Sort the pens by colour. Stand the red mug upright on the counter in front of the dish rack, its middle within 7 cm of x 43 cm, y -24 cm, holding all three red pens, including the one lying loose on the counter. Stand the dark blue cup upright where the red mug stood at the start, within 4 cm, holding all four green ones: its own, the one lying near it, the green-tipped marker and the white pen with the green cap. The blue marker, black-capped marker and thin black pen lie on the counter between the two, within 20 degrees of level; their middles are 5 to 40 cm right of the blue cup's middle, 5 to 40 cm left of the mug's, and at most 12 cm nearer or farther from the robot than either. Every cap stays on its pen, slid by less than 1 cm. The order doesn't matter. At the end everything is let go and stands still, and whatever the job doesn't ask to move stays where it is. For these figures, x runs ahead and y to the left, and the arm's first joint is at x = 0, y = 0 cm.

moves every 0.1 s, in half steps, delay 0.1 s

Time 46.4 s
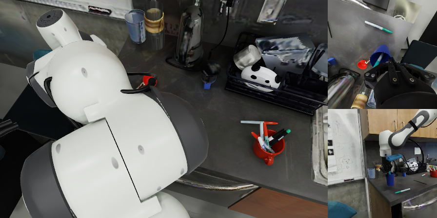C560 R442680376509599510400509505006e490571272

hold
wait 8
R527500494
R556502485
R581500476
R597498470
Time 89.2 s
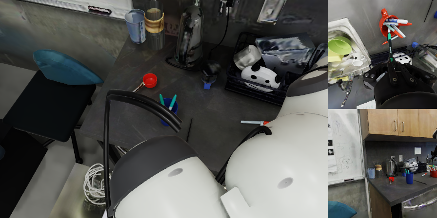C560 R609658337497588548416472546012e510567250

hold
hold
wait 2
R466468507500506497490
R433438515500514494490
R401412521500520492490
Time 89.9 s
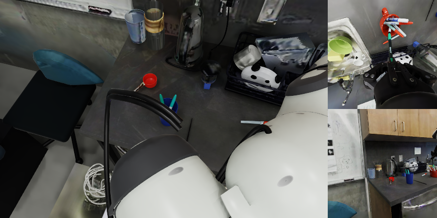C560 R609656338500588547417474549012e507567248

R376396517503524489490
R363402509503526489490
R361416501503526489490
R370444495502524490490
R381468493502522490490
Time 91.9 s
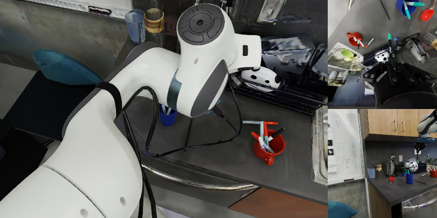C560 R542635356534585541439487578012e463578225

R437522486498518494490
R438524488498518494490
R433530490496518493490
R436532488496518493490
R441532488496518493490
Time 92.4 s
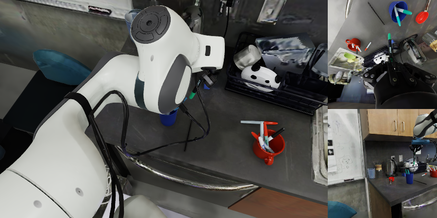C560 R530638358539584538445488583012e458582224

R464524484498514494490
R474520483498512494490
R481516482498512494490
R481516485496512496490
R481516485496510496490
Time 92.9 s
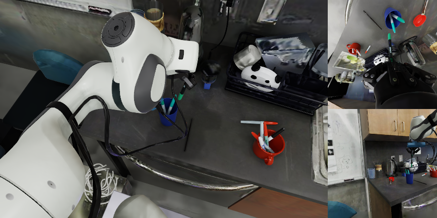C560 R521643360544582535450490586012e453585224

R485512486497510497490
R488508487497508497490
R490504485497508497490
R490504485497508497490
R489504488497508497490
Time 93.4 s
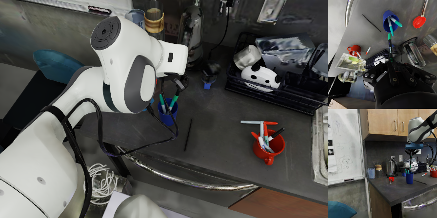C560 R516646360546582534452491587012e451586225

R494500487497508497490
R499498487496506498490
R504494486497506500490
R504494486
R504494486
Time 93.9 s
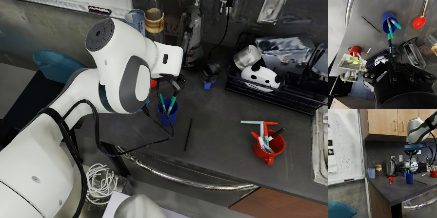C560 R515646360548581533454491588012e450587225

R504494486
R503494489
R502494493
R502496496
R499500499
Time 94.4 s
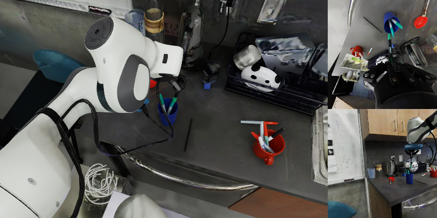C560 R516646359549582531455492589012e449588224

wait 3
R493524501499498499490
R486546499497498497490
R483566499
R484576501
R489584502
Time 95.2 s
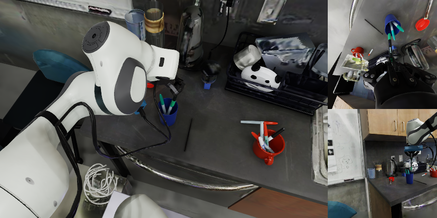C560 R513652357550582529456495590012e448588225

R491590502
R494596502
R494600500
R494598500
R494594500
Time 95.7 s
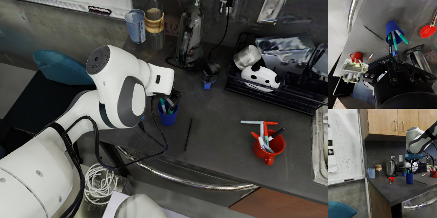C560 R512667356551581529456496590012e448588227

R493580501
R490568504
R491546505504496502490
R493528507504496502490
R495516507504496502521
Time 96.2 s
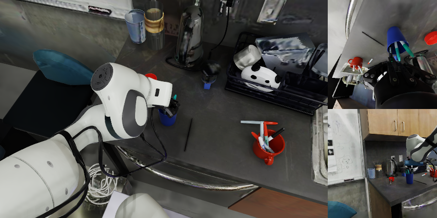C560 R511677356551581528456496590012e448587231

R495512507504496502521
R497512505504496502521
R497512505504496502512
R497512503
R499508501
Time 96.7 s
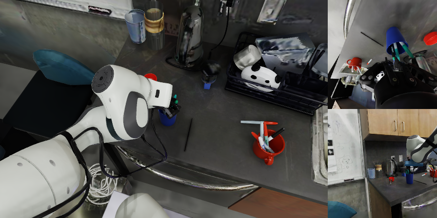C560 R511678356550581530455495589033e448586231

R499504501
hold
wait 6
R488476492
R475452484
R470422481
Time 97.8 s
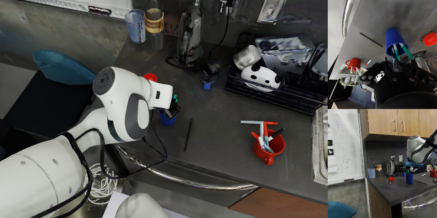C560 R510678357549581531454494589033e449586231

R469398477
R477378480
R487366482
R495398486
R502434487495498497500
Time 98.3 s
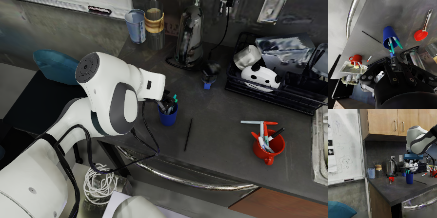C560 R505660355548581533455491589033e449590220

R505468488493498495500
R508484488493498495500
R508488488493498495500
R506488489493498495500
R505488490495498497500
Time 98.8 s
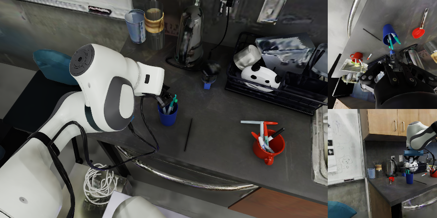C560 R505657354549581532455492589033e448591218

R500490494
R500494497
hold
hold
hold
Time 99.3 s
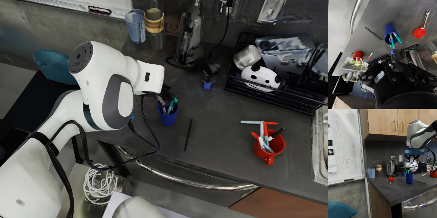C560 R506656353550581531454494589033e449591218

hold
R529504493497502505500
R557506486495500510500
R580508482494500514500
R595516480491500516500
R599522482491500516500
R597524486492500518500
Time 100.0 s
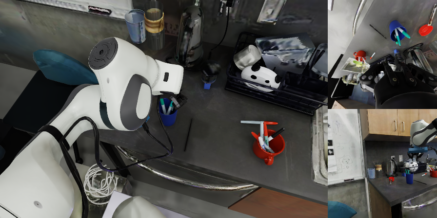C560 R516655350545585528455495589033e451588219

R596526487493500517500
R597526489493500517500
R594528491495498515500
R597530491495498515500
R595532493495498515500
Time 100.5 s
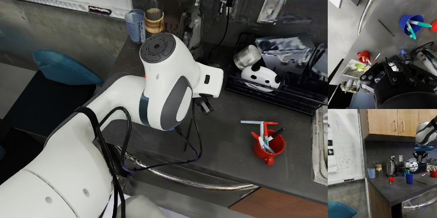C560 R534657345536591522456496590033e458581225

R595532493495500515500
R596530497497500511500
R598526499498500510500
R598526499500498508500
R599526500502498506500
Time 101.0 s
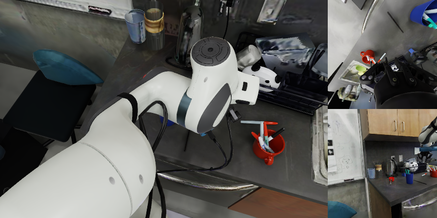C560 R552662340528594518456496590033e467575233

R601528499
R599528497504500499500
R601530496506500498500
R601530496506500498500
R599532494506500498500
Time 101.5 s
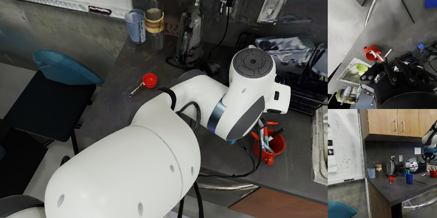C560 R569666336527594520456494589033e476570240

R601534496506500498500
R601536496506500498500
R594536497506500498500
R572530503
R562526504504500499494
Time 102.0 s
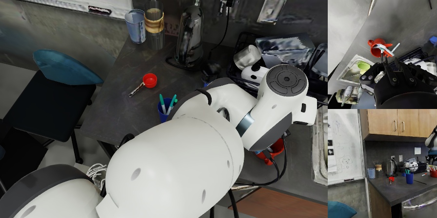C560 R584671333527594522456492589033e485568245

R555522505506500498494
R552520504504500496494
R548518503
R541516504
R537514505
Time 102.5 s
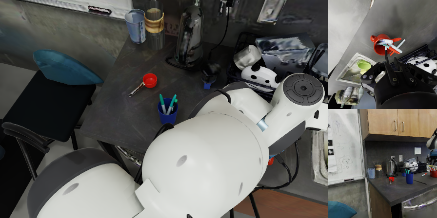C560 R591674332527594523455492589026e492567249

R534512505
R532512506
R531512505
R531512505
R525510504
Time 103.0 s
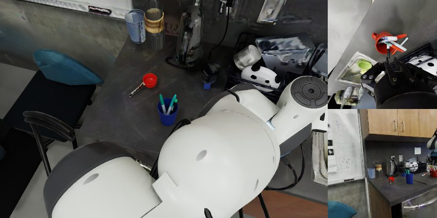C560 R596676331527594523455492589026e495567250

R521508505
R517506507
R512506508
R512504508
R510506505
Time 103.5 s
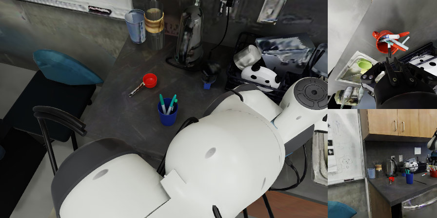C560 R597676331528593523455491589026e497567251

R507504505
R503502503
hold
hold
hold
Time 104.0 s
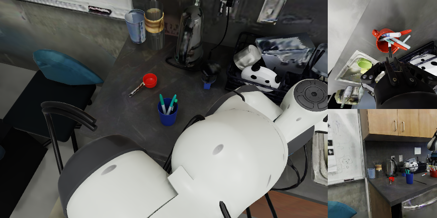C560 R598677332528593524455491589026e498567252

hold
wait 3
R501516504500494500500
R504528510499490499500
R505538514497486497500
R503540516497486497500
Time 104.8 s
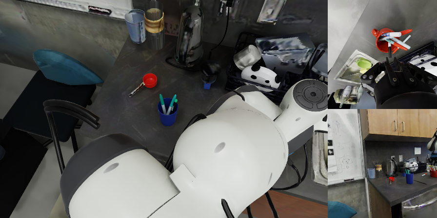C560 R599678333529593524453492588026e500567253

R504538513499490499500
R505532512500494500500
R505526509
R505524509
R505522509
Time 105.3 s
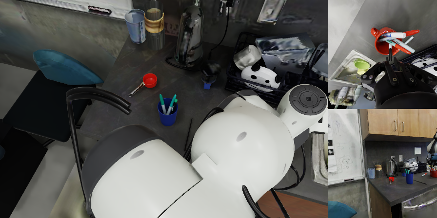C560 R599684334528593524450492587026e504567255

R506522510
R505520509
R505514509
R504508507
R504504504
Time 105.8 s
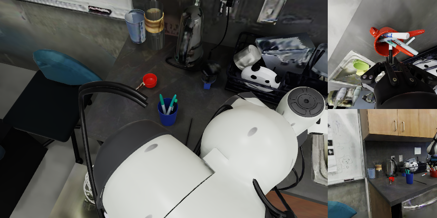C560 R600687335528593525450492586026e507567257

R503504503
R503504503
R501504501
hold
hold
hold
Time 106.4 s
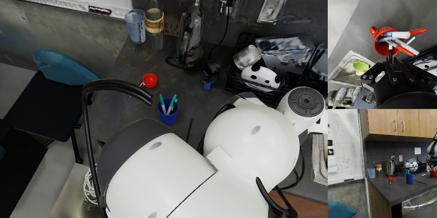C560 R600687335528593525449492586026e508568257

hold
hold
R500498500500498500474
R500498500500498500474
R500500500500500500477
R499500501500500500486
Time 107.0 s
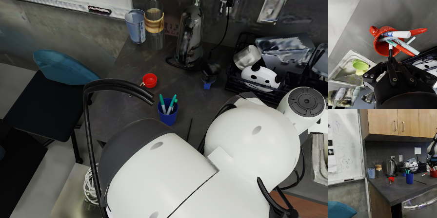C560 R601687335528593525449493586013e508568257

R497500500500500500489
R497500500500500500489
R497500500500500500489
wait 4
R507484505
R515470508
R529448514
R540432518
R546420518
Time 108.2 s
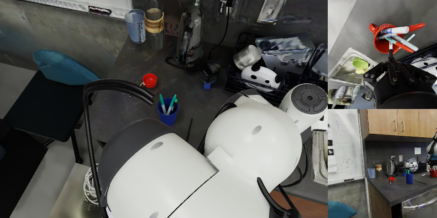C560 R604682338529592526449492586011e508568257

R547416517
R538404512
R528394507
R514418501
R504448496
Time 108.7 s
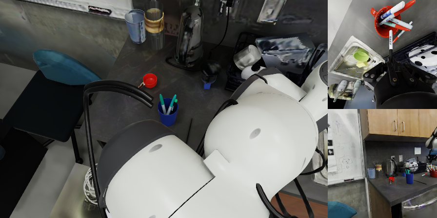C560 R612666342530592526449492586011e507567256

R496478493
R495494491
R495498491
R495498491
R496496493
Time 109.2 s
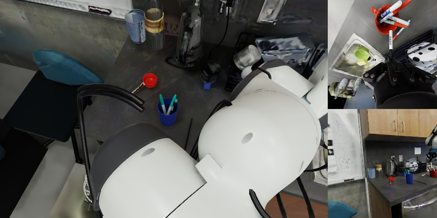C560 R611664341529592525449493586011e506567255

R496494496
R497494497
R497496500
hold
hold
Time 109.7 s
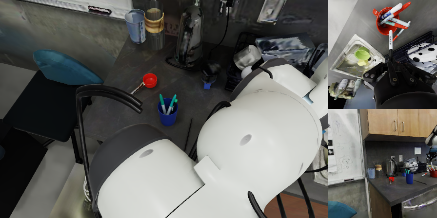C560 R611663341528593525449493586011e505567255

hold
hold
hold
R481478466493494504490
R461452433485486510490
